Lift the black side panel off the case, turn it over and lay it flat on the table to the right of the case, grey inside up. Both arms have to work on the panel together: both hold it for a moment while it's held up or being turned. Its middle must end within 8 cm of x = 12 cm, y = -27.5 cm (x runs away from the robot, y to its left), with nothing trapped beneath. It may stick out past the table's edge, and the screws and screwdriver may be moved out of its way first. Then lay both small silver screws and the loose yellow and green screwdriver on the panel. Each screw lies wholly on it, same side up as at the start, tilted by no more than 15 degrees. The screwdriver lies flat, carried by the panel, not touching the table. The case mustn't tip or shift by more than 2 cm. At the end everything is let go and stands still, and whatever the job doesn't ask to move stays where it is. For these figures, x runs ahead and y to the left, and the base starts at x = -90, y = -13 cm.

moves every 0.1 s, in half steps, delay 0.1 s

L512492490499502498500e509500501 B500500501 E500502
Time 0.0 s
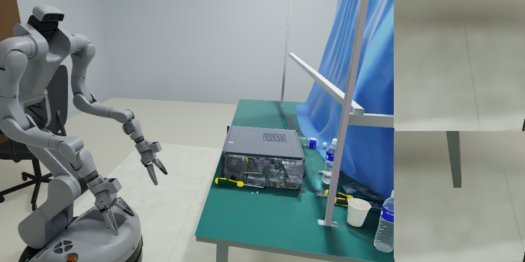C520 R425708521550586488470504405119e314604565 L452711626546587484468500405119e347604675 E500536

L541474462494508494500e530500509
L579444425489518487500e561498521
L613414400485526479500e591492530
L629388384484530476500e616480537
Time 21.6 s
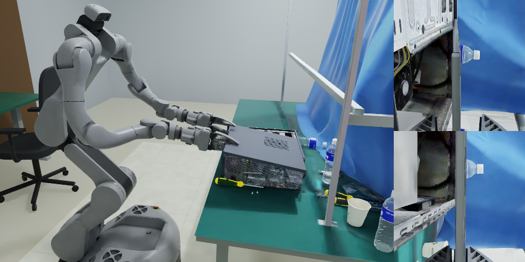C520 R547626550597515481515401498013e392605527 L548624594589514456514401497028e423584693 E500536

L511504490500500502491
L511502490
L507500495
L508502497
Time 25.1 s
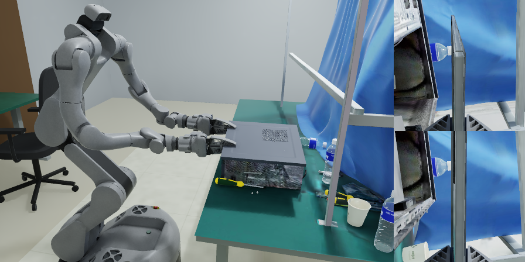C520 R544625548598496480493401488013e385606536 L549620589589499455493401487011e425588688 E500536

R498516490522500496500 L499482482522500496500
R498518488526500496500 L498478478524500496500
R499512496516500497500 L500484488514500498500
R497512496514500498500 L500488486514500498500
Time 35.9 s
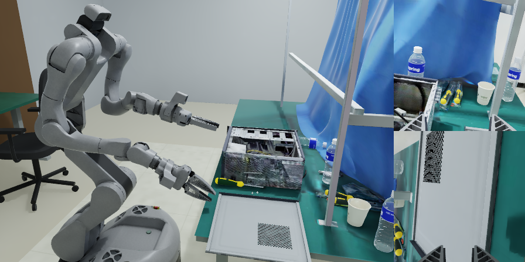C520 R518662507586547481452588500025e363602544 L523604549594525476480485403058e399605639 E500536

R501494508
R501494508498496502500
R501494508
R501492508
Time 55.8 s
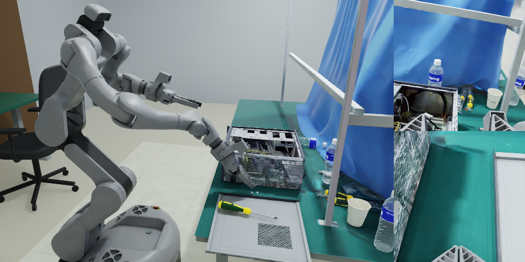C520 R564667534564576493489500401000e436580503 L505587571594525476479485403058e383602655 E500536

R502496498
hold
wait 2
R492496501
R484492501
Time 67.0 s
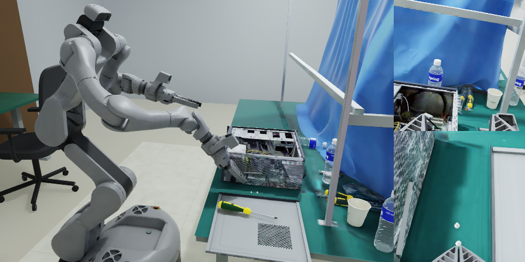C520 R553662535564576494490500400000e430580496 L504587571594525476479485403058e383602655 E500536

R494502499
R498502500
R498504500
hold
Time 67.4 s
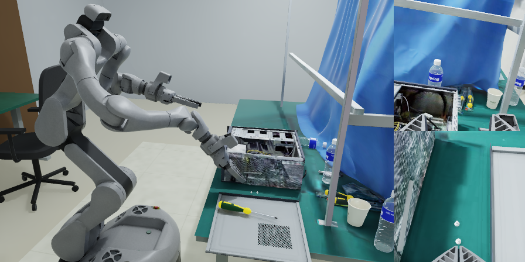C520 R553662535564576494490500400000e429580495 L504587571594525476479485403058e383602655 E500536

hold
hold
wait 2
R508510499500500500518
R518518499500500500518
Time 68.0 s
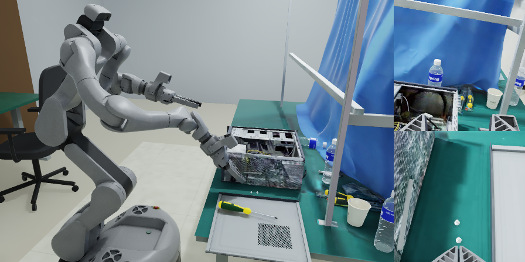C520 R553663535564576493490500401003e430581496 L504587571594525476479485403058e383602655 E500536

R522522500500500500514
R523522502
R523520502
R523518502
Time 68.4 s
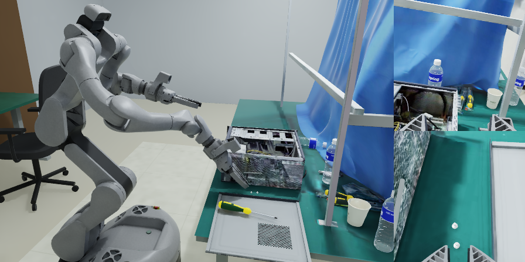C520 R557667534564577493489501401017e432581499 L504587571594525476479485403058e383602655 E500536

R523518502
R520516501
R520516501
R514510502
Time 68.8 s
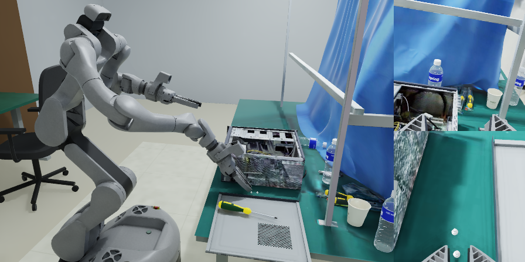C520 R560671534564577493489501401017e434582502 L504587571594525476479485403058e383602655 E500536

R513506504
R513506502
R511506502
R507504503
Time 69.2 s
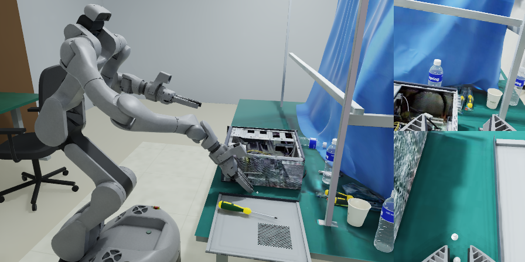C520 R562672534564577493489501401017e435582505 L504587571594525476479485403058e383602655 E500536

R505502503
R502502502
R502502502
R502502502
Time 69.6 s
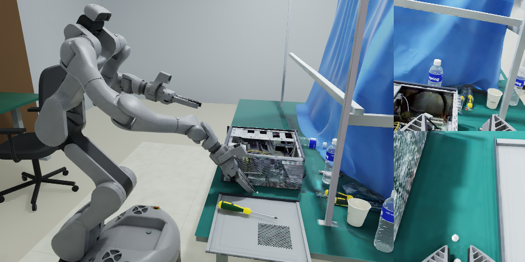C520 R562673534564577493489501401017e435582505 L504587571594525476479485403058e383602655 E500536

R502502502498498500483
R502502502498498500483
R502500502500498500495
R500502502500500500495
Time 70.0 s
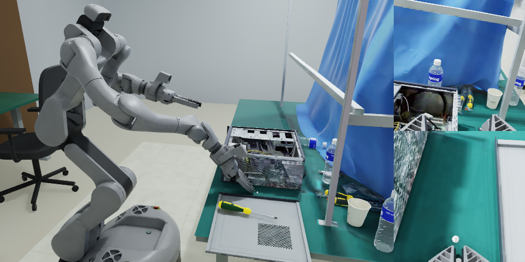C520 R563673534564576494490501401005e435582506 L504587571594525476479485403058e383602655 E500536

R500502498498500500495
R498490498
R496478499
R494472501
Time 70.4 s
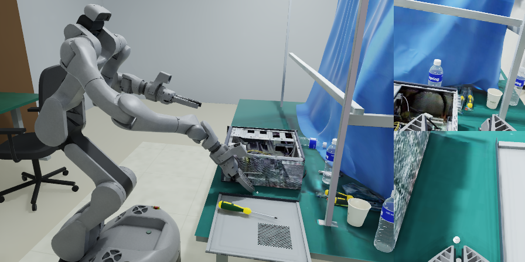C520 R562671534564576493490499401003e435581505 L504587571594525476479485403058e383602655 E500536

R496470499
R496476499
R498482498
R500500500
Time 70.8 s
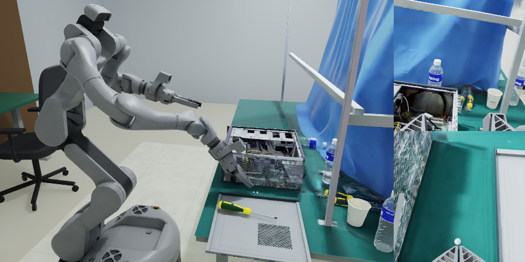C520 R561667535564576493490499401000e435580502 L504587571594525476479485403058e383602655 E500536

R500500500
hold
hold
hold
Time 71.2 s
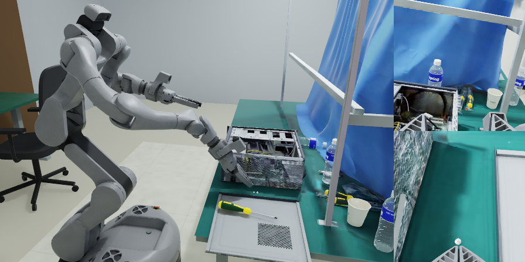C520 R561667535564576493490499401000e435580502 L504587571594525476479485403058e383602655 E500536

hold
R492490499500500500518
R484484501500500500518
R478484502500500502514
R476486502
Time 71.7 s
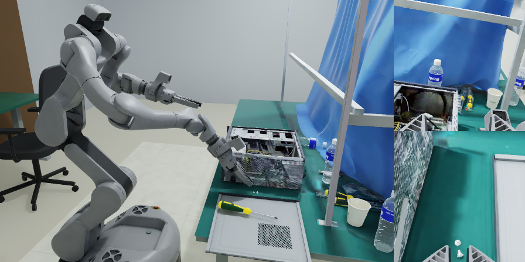C520 R559663535564576493490499401016e434580500 L504587571594525476479485403058e383602655 E500536

R486492502
R492502501
R496506501
R496506501
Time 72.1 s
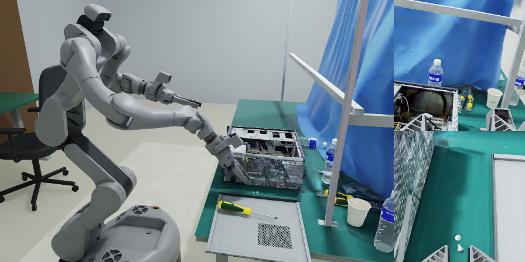C520 R558662535564576493490499401017e433580499 L504587571594525476479485403058e383602655 E500536

R496504501
R496504501
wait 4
R510508498
R520514499
R526516500
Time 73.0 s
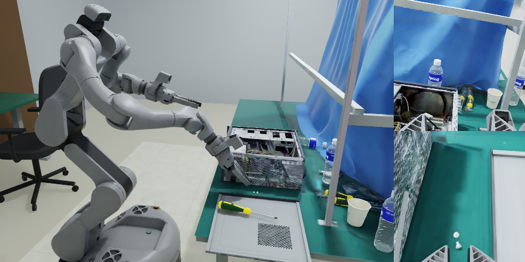C520 R559664534563577493489500401017e434580500 L504587571594525476479485403058e383602655 E500536

R527512501
R523512502
R521510503
R521508503
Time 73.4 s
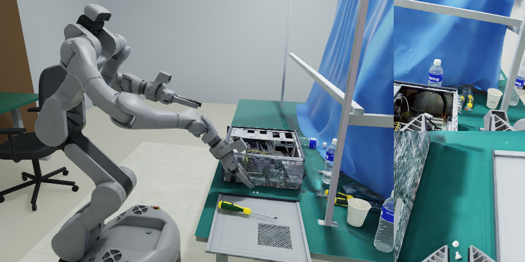C520 R563667534563577493489500401017e436580503 L504587571594525476479485403058e383602655 E500536

R516504501
R515504504
R514506502
R516506501
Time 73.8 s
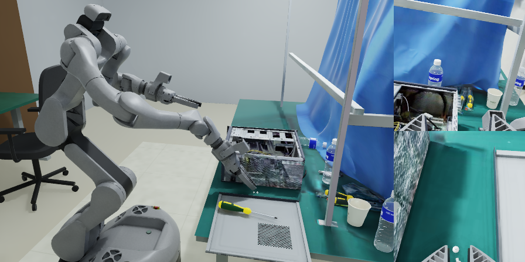C520 R564669534563577493489500401017e438580506 L504587571594525476479485403058e383602655 E500536

R516504501
R514502502
R514502502
R514502502
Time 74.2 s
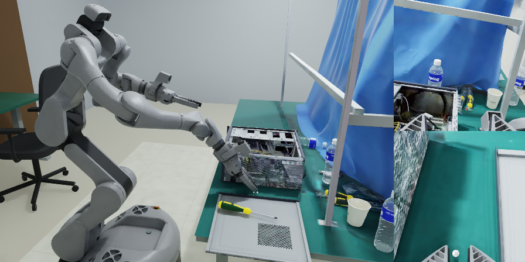C520 R566670533563577493489500401017e439580507 L504587571594525476479485403058e383602655 E500536

R513500502
R513500502
R513500502
R511500502
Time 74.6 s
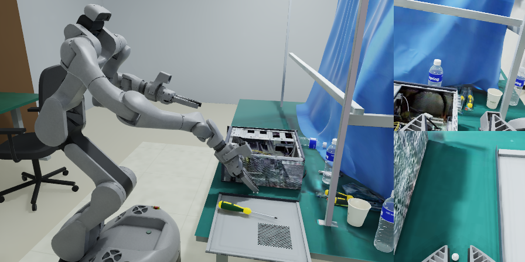C520 R567671533563577493489500401017e440580509 L504587571594525476479485403058e383602655 E500536

R511500502
R511500502
R511500502
R511498502
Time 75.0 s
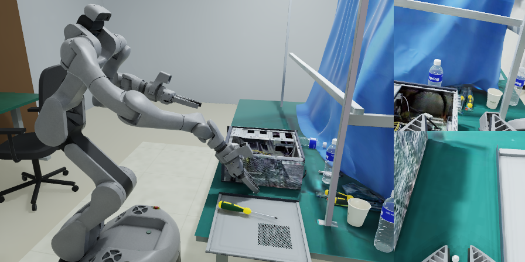C520 R568672533563577493489500401017e440580510 L504587571594525476479485403058e383602655 E500536

R511498502
R511498502
R511500502
R510498500
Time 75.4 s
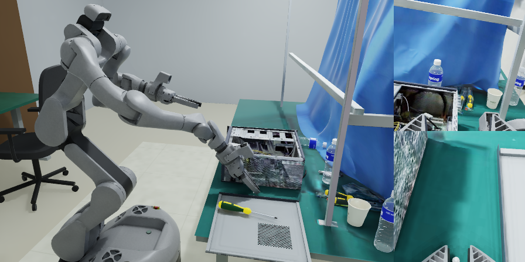C520 R569673533563577493489500401017e441580511 L504587571594525476479485403058e383602655 E500536

R508498501
R506498501
R507500503
R507500503
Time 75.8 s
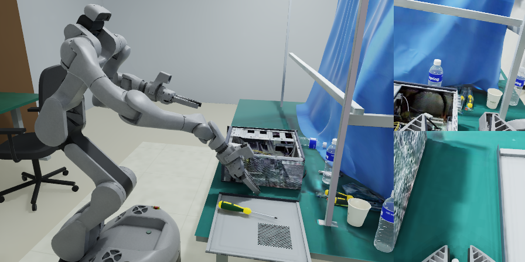C520 R569673533563577493489500401017e441579511 L504587571594525476479485403058e383602655 E500536

R505500503500500498483
R504500501500500498483
R504498501500500498495
R502500502500500498495
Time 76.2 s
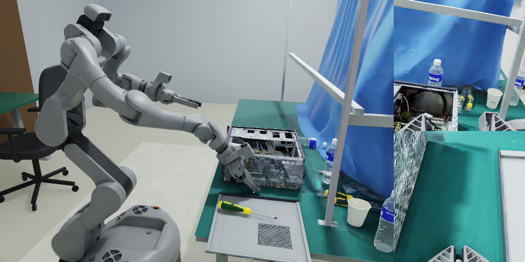C520 R570673533564577493489500401006e441580512 L504587571594525476479485403058e383602655 E500536

R502500500500500498495
hold
hold
hold
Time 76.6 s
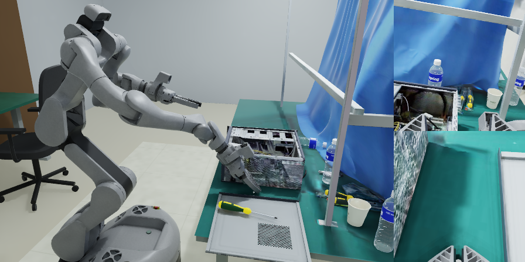C520 R570673534564576493489500401006e441580512 L504587571594525476479485403058e383602655 E500536

hold
R500502500500500500514
R500502500500500500506
hold
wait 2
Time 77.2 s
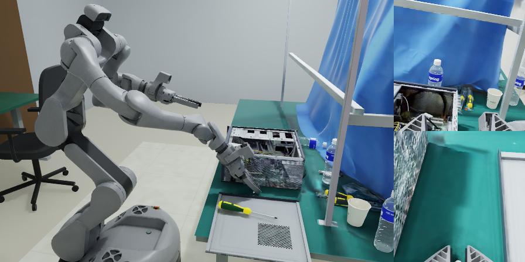C520 R570673534564576493489500401012e441580512 L504587571594525476479485403058e383602655 E500536

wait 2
R502500502
R504500499
R504500499
R506498501
R504498501500498500488
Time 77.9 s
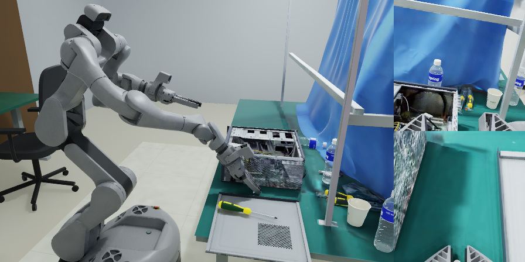C520 R570673533564576493489500401011e441580512 L504587571594525476479485403058e383602655 E500536

R504498501500498500489
R504498501500500500495
R502498500500500500495
R502498502500500500495
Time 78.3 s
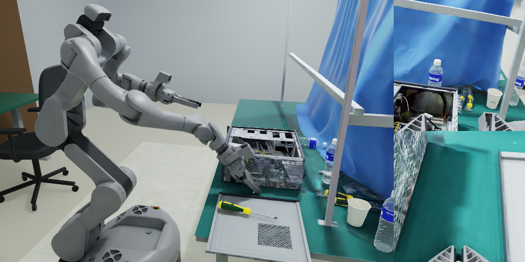C520 R570673534564576493489500401005e441580512 L504587571594525476479485403058e383602655 E500536

hold
hold
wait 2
R500490500
R500478498
